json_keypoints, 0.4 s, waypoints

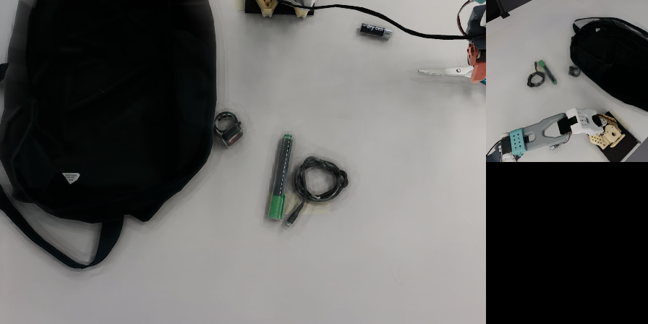R 121 274 37, 12 27 -96, -99 -4 -13, 24. Camera 380 -23 534, -20 -5 -98, -6 100 -4
{"arm": {"points": [107.1, 241.1, 151.5, 142.7, 274.7, 39.7, 99.2, 273.0, 34.0]}}

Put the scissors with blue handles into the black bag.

{"arm": {"points": [126.9, 124.7, 185.9, 161.6, 148.9, 73.2, 143.3, 156.5, 70.9]}}
